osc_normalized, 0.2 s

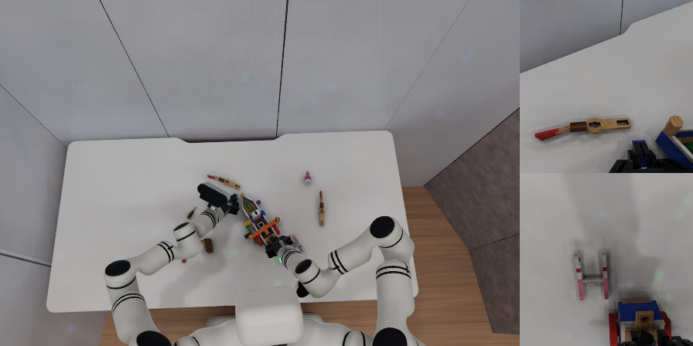R 297 -29 73, 43 25 -87, -52 85 -1, 24. L 456 104 22, 54 -33 -78, -52 -85 0, 15. Camera 68 22 1350, 34 -1 -94, -3 -100 0

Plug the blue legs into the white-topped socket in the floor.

[-0.033, -0.020, 0.073, 0.004, 0.001, -0.002, 0.19, -0.046, -0.015, 0.120, 0.036, -0.013, -0.044, 1.00]
